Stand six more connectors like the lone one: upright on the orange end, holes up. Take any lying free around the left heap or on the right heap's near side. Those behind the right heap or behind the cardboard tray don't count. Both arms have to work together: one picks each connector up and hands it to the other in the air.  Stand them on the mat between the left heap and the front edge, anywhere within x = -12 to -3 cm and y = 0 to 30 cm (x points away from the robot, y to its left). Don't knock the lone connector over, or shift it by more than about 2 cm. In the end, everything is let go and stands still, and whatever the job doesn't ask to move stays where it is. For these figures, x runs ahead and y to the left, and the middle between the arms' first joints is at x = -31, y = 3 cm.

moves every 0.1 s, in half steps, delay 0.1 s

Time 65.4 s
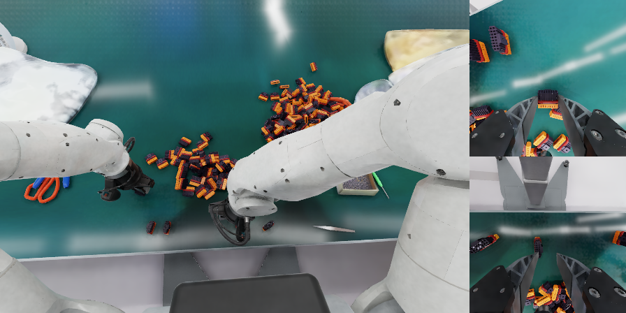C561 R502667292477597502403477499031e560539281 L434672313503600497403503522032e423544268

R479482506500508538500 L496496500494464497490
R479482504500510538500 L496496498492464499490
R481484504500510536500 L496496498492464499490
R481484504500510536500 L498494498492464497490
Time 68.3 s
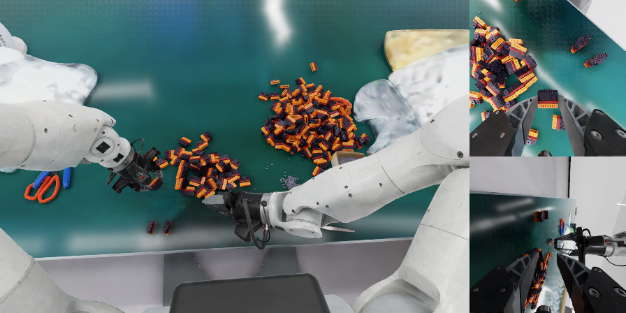C561 R486654297410540519461409509031e589565290 L452663315524597500439515422032e435537268

L607484479495462489490e500488484
L600482462491462493490e500486482
L590484447485464494490e498488482
L577484436480470496490e497490486
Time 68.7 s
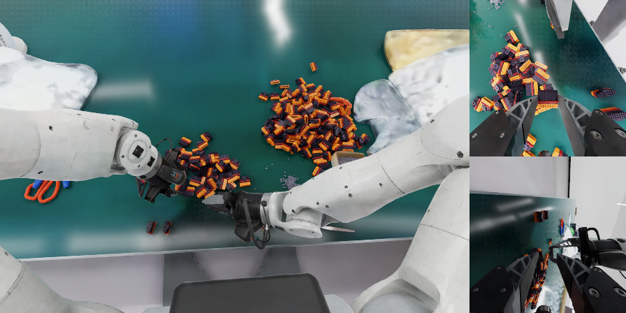C561 R486654297410540519461409509031e589565290 L471661309529596501466511407032e435535265

L563486436480476498490e499490486
L546486444484482500490e499492488
L528492465490490501490e499496492
L514496485e498498496
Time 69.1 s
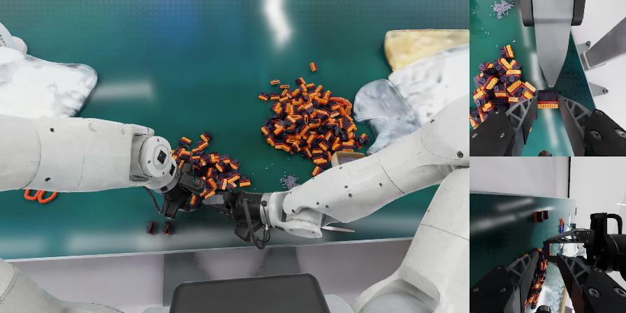C561 R486654297410540519461409509031e589565290 L480659298529596494479500402032e435533263

L506498497
hold
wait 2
L508494501
L514490499
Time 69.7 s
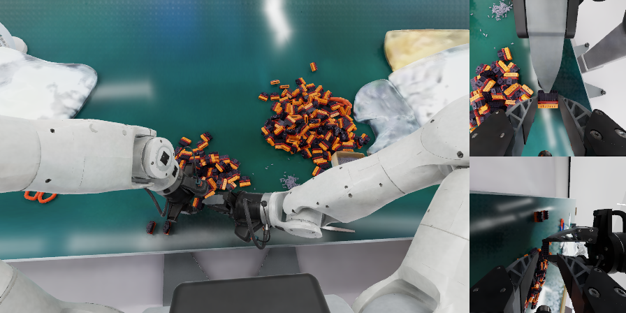C561 R486654297410540519461409509031e589565290 L481658297529596494480500402032e435533263

L518488498
L519488496
L516488498
L516488498
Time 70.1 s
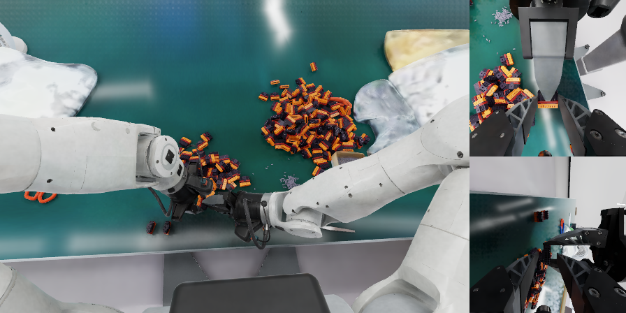C561 R486654297410540519461409509031e589565290 L484656297529595494480500402032e436532262

L510492499
L504498498
hold
hold
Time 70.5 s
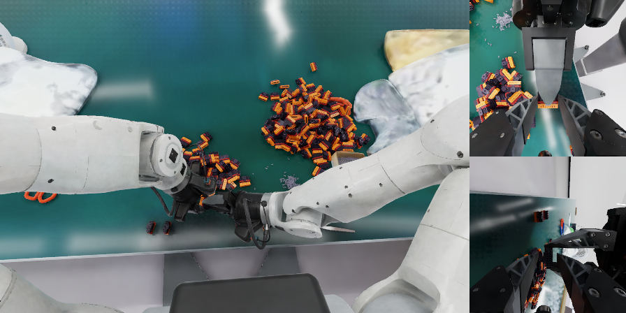C561 R486654297410540519461409509031e589565290 L485655297529595494480500402032e437531261

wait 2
R500500500500500500478
R500500500500500500478
R500500500500500500487
hold
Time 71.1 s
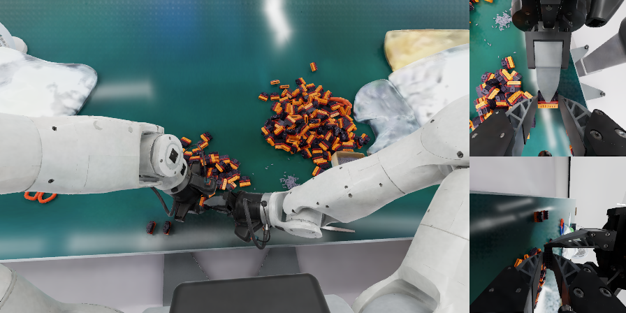C561 R486654297410540519461409509014e589565290 L485655297529595494479500402032e437531261

hold
hold
R500500500500500500504 L500498500500500498514
L500498500500500500512
L496490502500500500509
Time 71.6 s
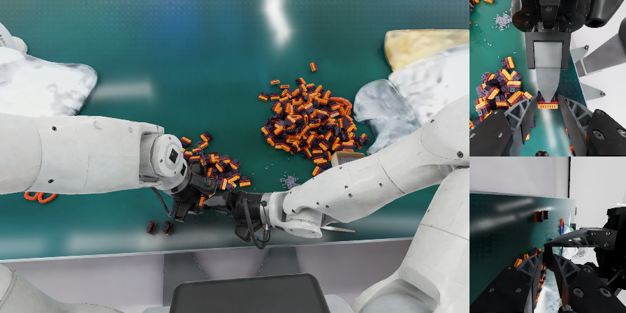C561 R486654297410540519461409509013e589565290 L485655297529595494479500402043e436531261

L492480503
L492472503
L489472505
L494482503
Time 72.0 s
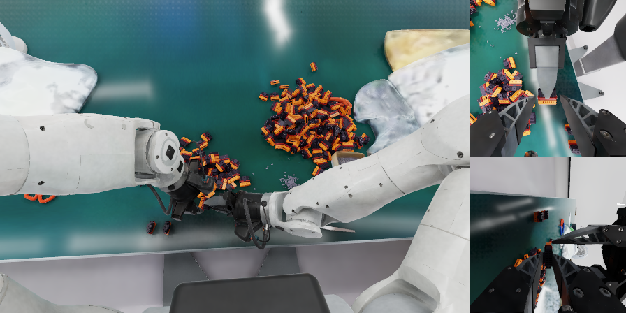C561 R486654297410540519461409509013e589565290 L484650297529595493479499402043e436530258

L498494504
hold
hold
L501498506500502498500e496502502
L506496521503508494500e493508509
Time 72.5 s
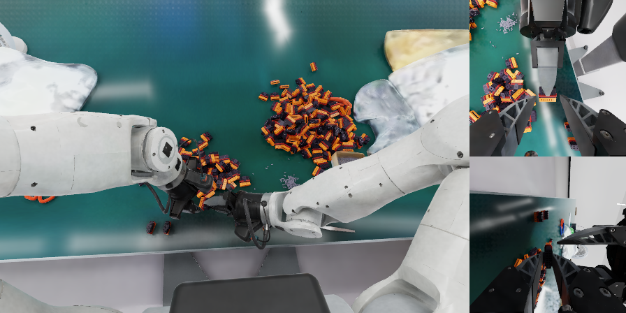C561 R486654297410540519461409509013e589565290 L484650297529595494479500402043e435530258

L514494542505516490500e488518521
L518492560507524489500e485528533
L516494574509528487500e480538542
L507498585511532487500e477546548
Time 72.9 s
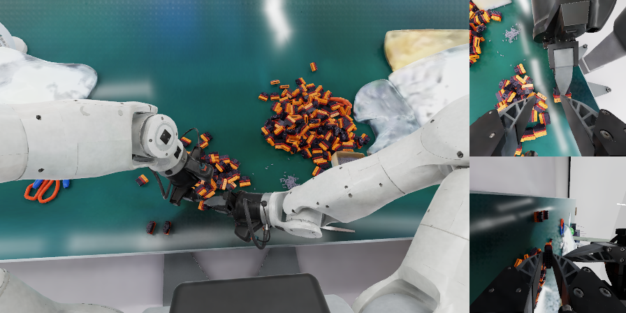C561 R486654297410540519461409509013e589565290 L487648308535593493463507407043e432535263

L490502592511534489500e475556550
L472510596511534493500e473564549
L448520597512534497500e473570547
L424532593510532503500e473574543
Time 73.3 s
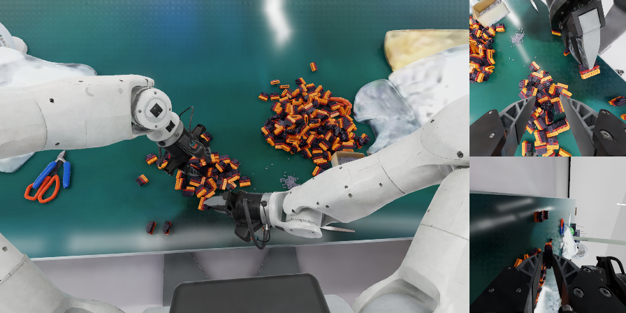C561 R486654297410540519461409509013e589565290 L481650326537592491440516422043e427546272

L401542584509526509500e474576537
L384550572507522515500e475574532
L371552557502518518500e477572526
L367552544500514520500e480568520
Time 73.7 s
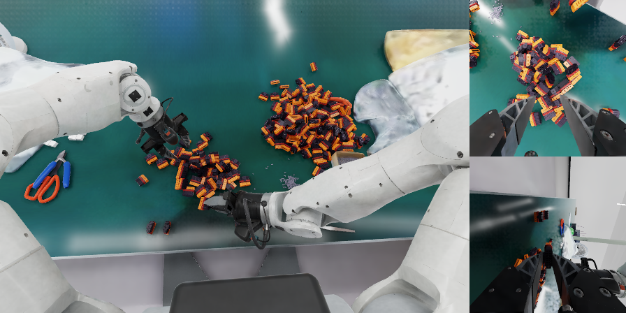C561 R486654297410540519461409509013e589565290 L458658340525596489425512435043e423560278

L370550529498512520500e481560512
L386542516498508518500e485550508
L411530507499504514500e487536505
L445518502497502508500e494522501
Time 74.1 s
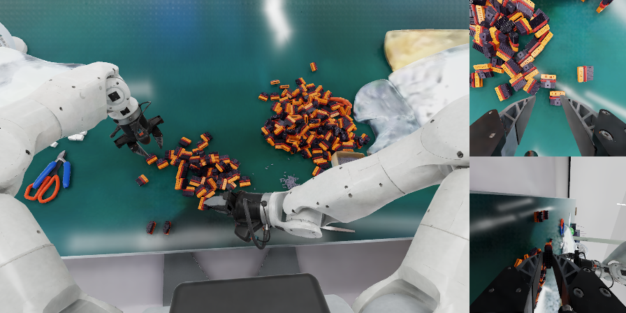C561 R486654297410540519461409509013e589565290 L436667344512598487420502441043e420569281

L478508502e498512502
L494502501
hold
hold
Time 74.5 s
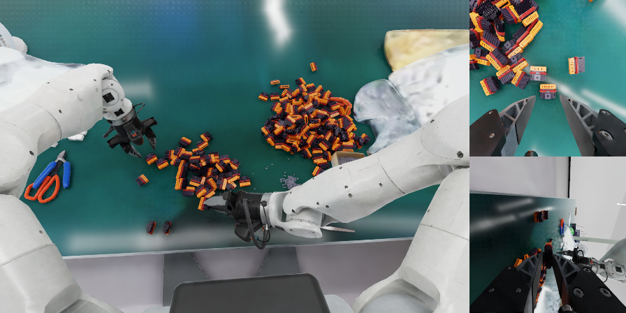C561 R486654297410540519461409509013e589565290 L433668345511598486419500441043e419572281

hold
R505508492497500492500 L498502500
R509518487496500483500 L498504500
R512520481495498475500 L500506498
R512520483495498469500 L502506498
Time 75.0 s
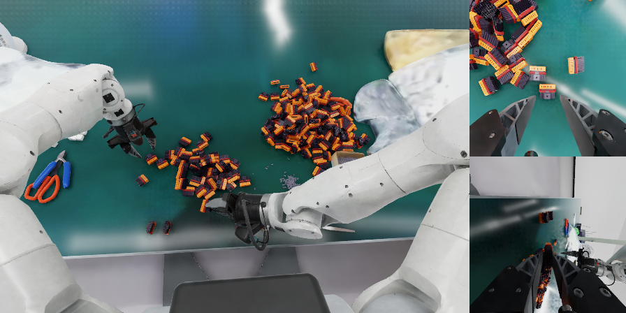C561 R488658296416551518451414512013e588562289 L433668344510598486419500441043e419572281

R510514483495498467500 L502506498
R510516483495498467500 L500506498
R510516483495496469500 L500506498
R510516483495496471500 L502506498
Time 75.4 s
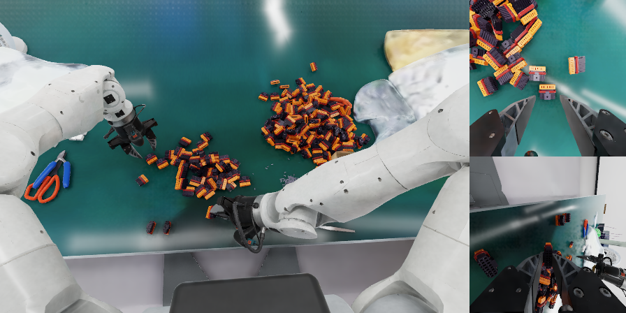C561 R490662293429569514432428516013e582554288 L433669344510598486419500441043e419572281

R505510488498498482500 L502506498
R503508490498498480500 L500506498
R507510491495498471500 L500506498
R505506494495498467500 L502506498
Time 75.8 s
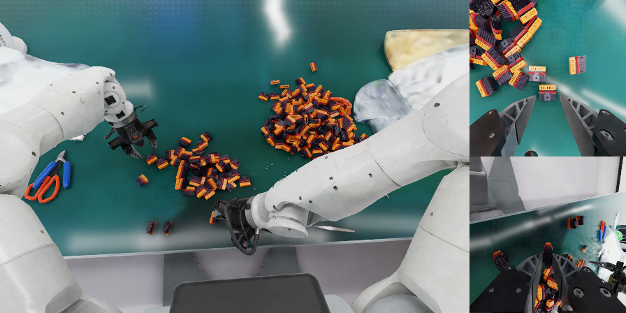C561 R492664290443581511421442518013e575549287 L433670344511598486419500441043e419572281

R504508496495498467500e439464490 L502506498
R502508496495498467500e435470489 L502508498
R502510498495498467500 L502508498
R500510498495496467500 L502508498
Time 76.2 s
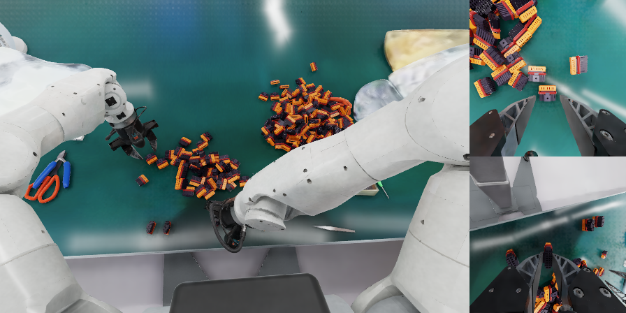C561 R493666289463593507410463521013e565544285 L433671344511598486419500441043e419573281

R502512498495498467500 L500506498
R500512498495498469500 L500506498
R500512498495498469500 L502506498
R498508500498498480500 L502506496
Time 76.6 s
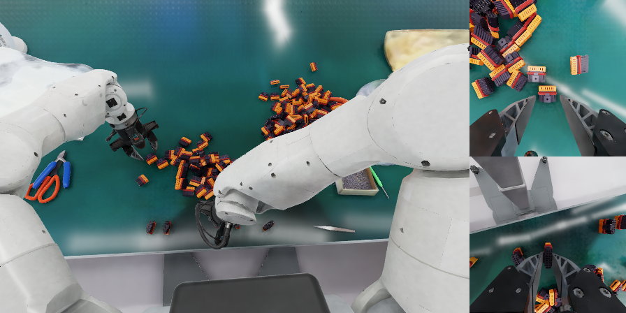C561 R494668289485599502404485522013e554543285 L433671344511598486419500441043e419573282

R498508498498498484500 L502506496
R502510496496498479500 L502508498
R498510498496498481500 L500510498
R498510498497498490500 L500510498e508494503
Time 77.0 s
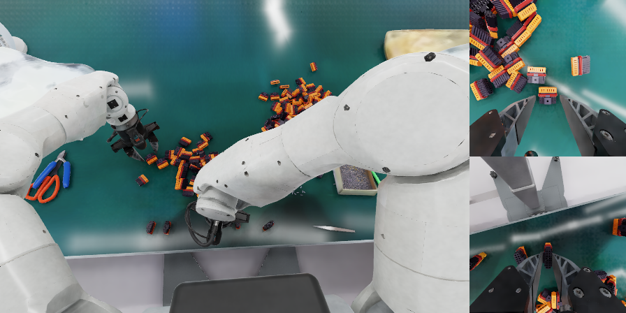C561 R494670289497600500402497521013e547544284 L434673344511598486419500441043e419573282

R500510498499500494500 L500510498e508494505
R500508498 L498504498
R500506498 L500504498
R502506500 L502504500
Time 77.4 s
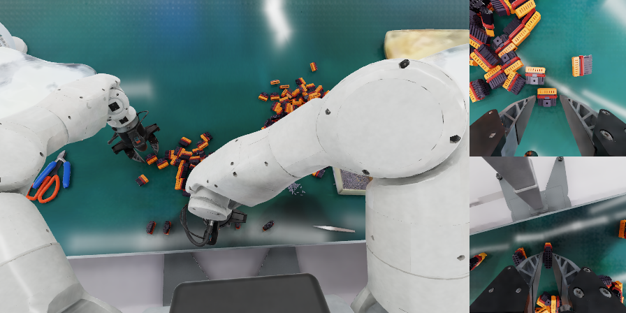C561 R494671289500600499402500521013e544545285 L434674343511598486419501441043e420573282

R502508500 L502506498
R502508500 L500508498
R502508500 L500508498
R502508500 L500510496
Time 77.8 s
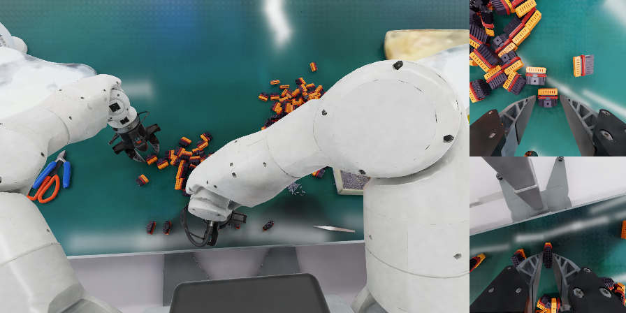C561 R494672289500600499402500521013e543546285 L434675343511598486419501441043e420574282

R502508500 L500508498
R502508502 L500508496
R500506502 L500506498
L500504498
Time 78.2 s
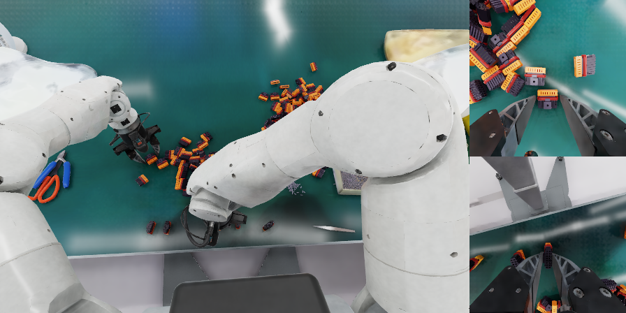C561 R494673289500600499402500521014e543546285 L434676343511598486419501441043e420574282

hold
hold
hold
R500500500500500500518 L500502500500498500481
R500500500500500500518 L500500500500498500481
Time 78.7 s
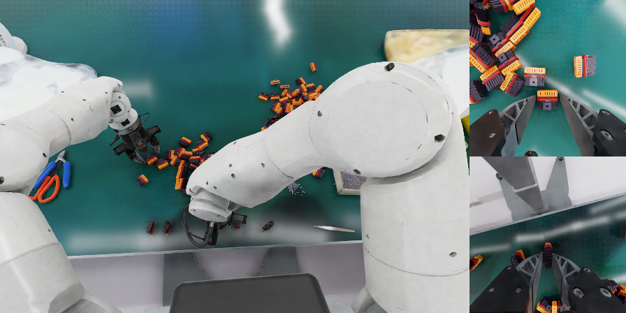C561 R494673289500600499402500521018e543546285 L434676343511598486420500441036e420574283

R502496500500500500513 L502496498500500500489
R502492500 L500492498500500500493
R500484502 L500482500500500500493
R500476500 L498474502500500500493
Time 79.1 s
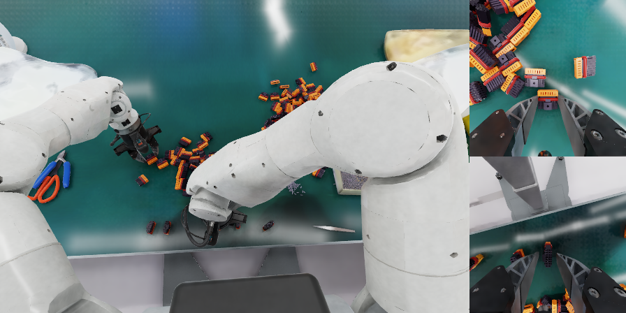C561 R494672289500600499402500521031e544546285 L434675343511598486419500441032e420573282

R494474501501496512500 L498472502502504500490
R492476503502494522500 L498474500504508498490
R491480507503494530500 L500478500508520497490
R489482509502494534500 L502478500511530495490
